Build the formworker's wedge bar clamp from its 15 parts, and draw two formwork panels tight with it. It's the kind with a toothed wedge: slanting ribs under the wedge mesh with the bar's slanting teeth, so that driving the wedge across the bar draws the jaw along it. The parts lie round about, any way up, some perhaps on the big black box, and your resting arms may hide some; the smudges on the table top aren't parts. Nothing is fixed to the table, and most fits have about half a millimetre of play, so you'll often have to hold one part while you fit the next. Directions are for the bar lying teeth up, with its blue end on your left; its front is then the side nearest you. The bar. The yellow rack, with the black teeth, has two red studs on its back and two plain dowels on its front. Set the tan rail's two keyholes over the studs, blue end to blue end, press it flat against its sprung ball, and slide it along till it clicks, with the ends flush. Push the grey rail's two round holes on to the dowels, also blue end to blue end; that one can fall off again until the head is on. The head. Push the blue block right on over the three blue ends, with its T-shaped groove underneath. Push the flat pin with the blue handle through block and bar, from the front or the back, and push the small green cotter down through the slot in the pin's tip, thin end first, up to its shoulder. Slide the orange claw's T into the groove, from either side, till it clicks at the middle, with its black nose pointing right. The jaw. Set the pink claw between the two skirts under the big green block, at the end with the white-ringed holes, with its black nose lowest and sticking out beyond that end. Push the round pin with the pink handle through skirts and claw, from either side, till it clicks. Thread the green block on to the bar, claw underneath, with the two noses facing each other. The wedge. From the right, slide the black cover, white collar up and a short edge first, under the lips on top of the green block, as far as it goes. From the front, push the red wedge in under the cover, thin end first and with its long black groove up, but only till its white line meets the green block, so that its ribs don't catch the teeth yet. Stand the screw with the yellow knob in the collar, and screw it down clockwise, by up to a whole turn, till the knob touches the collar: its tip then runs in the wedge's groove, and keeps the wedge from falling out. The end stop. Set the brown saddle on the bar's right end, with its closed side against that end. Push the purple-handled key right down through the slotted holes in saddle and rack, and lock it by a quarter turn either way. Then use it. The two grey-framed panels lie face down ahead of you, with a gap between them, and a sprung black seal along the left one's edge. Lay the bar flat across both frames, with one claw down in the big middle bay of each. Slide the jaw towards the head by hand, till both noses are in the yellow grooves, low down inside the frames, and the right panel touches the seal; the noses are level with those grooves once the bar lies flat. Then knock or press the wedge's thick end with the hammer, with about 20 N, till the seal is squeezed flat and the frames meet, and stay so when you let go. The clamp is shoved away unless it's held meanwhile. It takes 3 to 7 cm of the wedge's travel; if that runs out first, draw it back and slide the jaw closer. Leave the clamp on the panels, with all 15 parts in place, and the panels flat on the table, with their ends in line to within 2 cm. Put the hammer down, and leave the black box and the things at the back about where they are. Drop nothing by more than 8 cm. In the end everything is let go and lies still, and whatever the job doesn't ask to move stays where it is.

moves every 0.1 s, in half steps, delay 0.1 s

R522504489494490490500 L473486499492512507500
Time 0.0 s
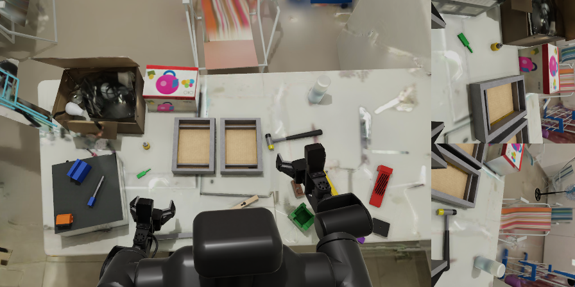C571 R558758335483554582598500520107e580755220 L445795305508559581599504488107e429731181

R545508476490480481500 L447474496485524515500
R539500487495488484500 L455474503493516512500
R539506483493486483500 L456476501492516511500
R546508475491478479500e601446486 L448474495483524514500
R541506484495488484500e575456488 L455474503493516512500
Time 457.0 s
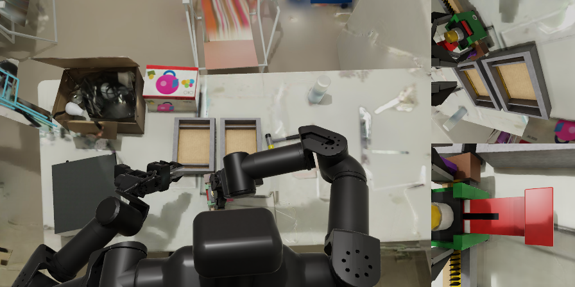C571 R494812308474597496516500401085e573714310 L468774322553575540508449585019e390731231

R500502500500500500460
R500502500500500500460
R500502500500500500460
R500472500
R500442500
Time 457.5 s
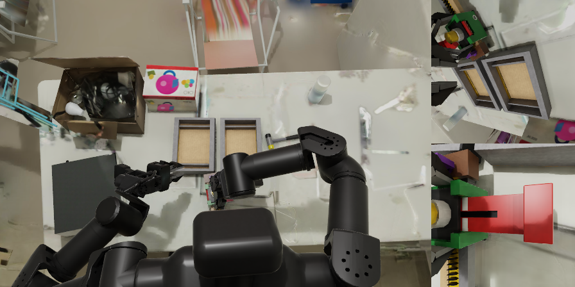C571 R495812308475597496516500401076e573714310 L468774322553575540508449585019e390731231

R494420503
R489416508
R493448505
R493478505
R496494503
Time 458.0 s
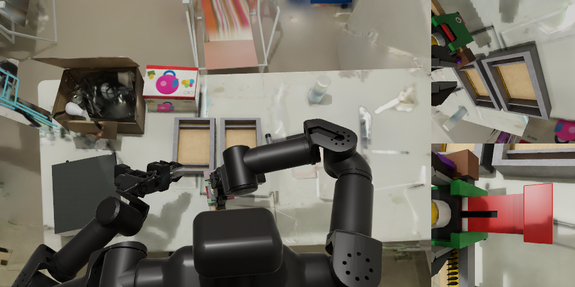C571 R495799307475597496516500401076e575709312 L468774322553575540508449585019e390731231

R496494503
R496494503
R497496501
hold
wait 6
L501504507507514504481
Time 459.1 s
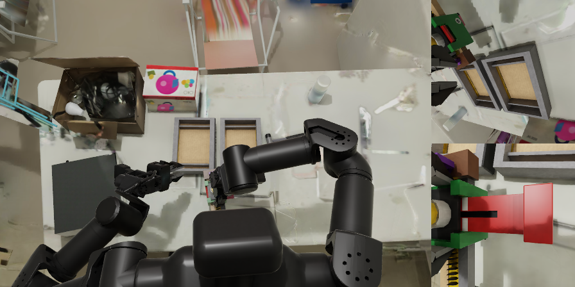C571 R494798308475597496516500401076e575708312 L468774322553575540508449585019e390731231

L501510514517528507481
L496514520520530509490
L494516519520530509500
L496514520519530508500
L496514520519528508500
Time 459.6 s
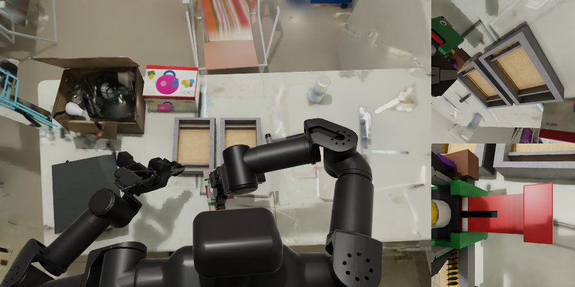C571 R494798308475597496516500401076e575708312 L468776325558572538531437572000e386727235

L497512523520528509500
L496514520520530509500
L496512520521530507500
L495514522519530508500
L497514523519530508500
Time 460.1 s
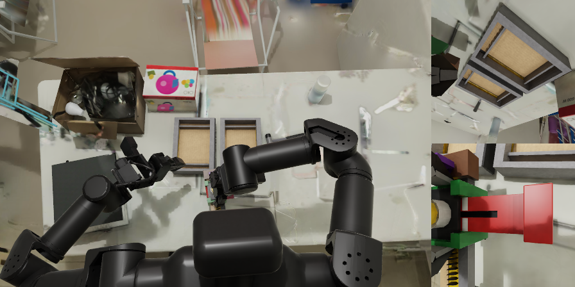C571 R494798308475597496516500401076e575708312 L468780329564570533553429547000e386726242

L500510525521530507500
L499510522521530507500
L499510522519530506500
L499510522519530508500
L501510523520528509500
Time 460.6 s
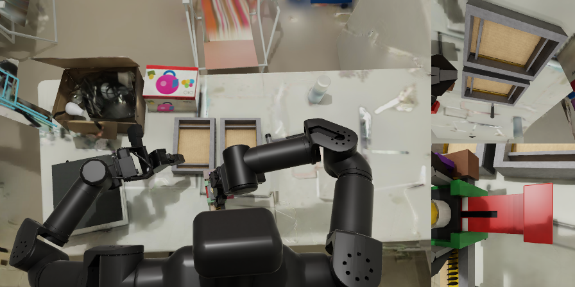C571 R494798308475597496516500401076e575708312 L468783334568568528566427519000e388728251

L501508523521530507500
Re502510496 L502510522519530506500
Re502510496 L500508525519530506500
L502508522519530506500
R509480516502514508490 L502508522519528506500
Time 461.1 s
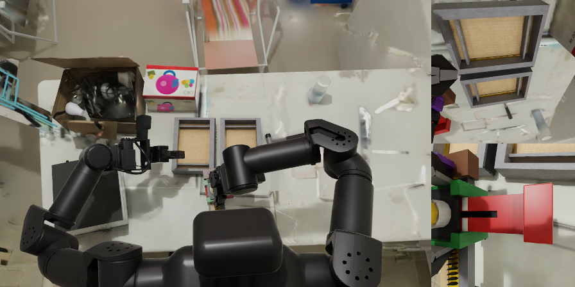C571 R494798308475597496516500401076e576709312 L468786339570569520571432483000e393730261

R519456536507526517490 L501508519519530508500
R515466531507520513490 L502504513511518504500
R512470527507520513490 L503504515513518505500e511502517
R515462531507526517490 L500512516517526507500
R523466546508534518490 L506508519519530506500
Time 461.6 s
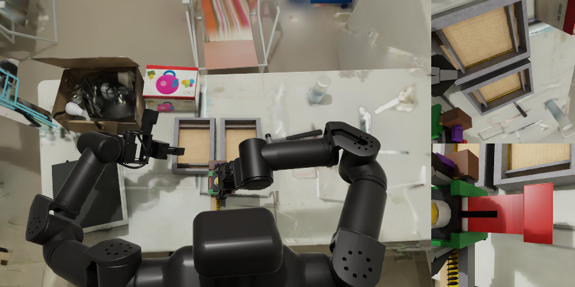C571 R497789315464593507497506400076e587710308 L467789343570570514568441457000e395729268

R519474545507536517490 L503510520521532507500
R520488538503536515490 L505510516520532509500
R519496540503536515490 L502512517519530508500
R519500540502538513490 L502512517519530506500
R520502538501538510490 L501512519520530509500
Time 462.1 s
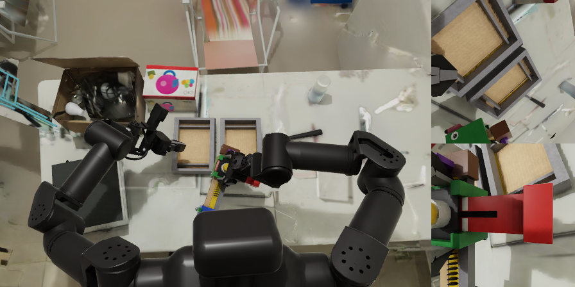C571 R503785326456586525464508407076e600713301 L467792348569572508555455430000e397726274

R519502540501538510490 L502512517519532508500
R520502538500538509490 L502512517519532506500
R520502538496540507490 L499514518520530509500
R520500538495540504490 L502514517519530508500
R519500540496538503490 L504512518519530506500
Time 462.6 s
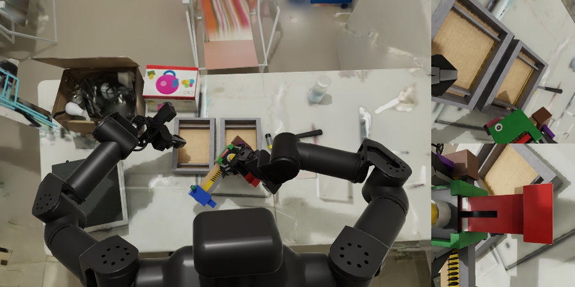C571 R507785335461584538436505423076e604718296 L467795352565576503537472411000e398725278

R516500538494538503490 L501514519520530509500
R515500535492538502490 L499514518519532508500
R515500535491538500490 L501512519519532506500
R515504535489538499490 L498514520520530509500
R514508537488536498490 L499512518519530508500
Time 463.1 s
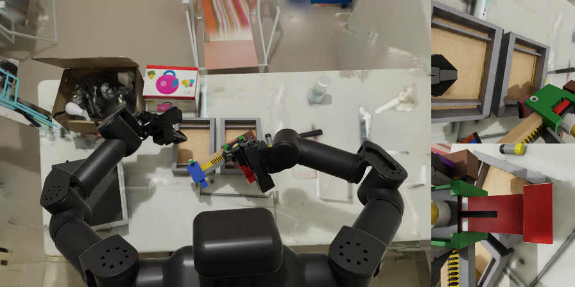C571 R513785345477587543412500453076e601721295 L467798357560580499507493401000e402725283

R515514535486534497490 L501506510510516503500
R515518535486536497490 L500502504
R512522532484532496490
R511524526486526497490
R508518523490520497490
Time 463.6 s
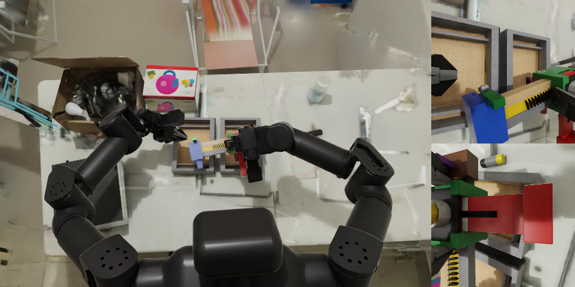C571 R517789352491593536402498480076e595723298 L467799359558582498498499400000e404725285

R503508515494510499490
R500506512494508499490
R502504513495510497490
R504504514496510498490
R502506513496510500490
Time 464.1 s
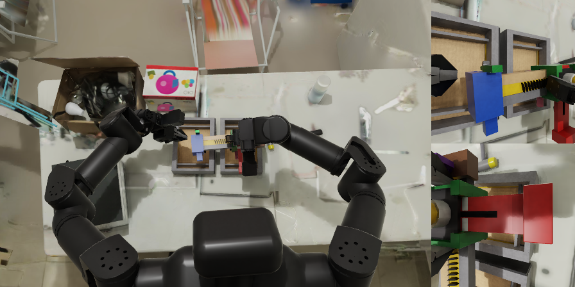C571 R520793356498596529400500494076e591724299 L467799359558582498498499400000e404725285

R502506513496510500490
R500504512496508498490
R501504510496508498490
R500500509
R499498506
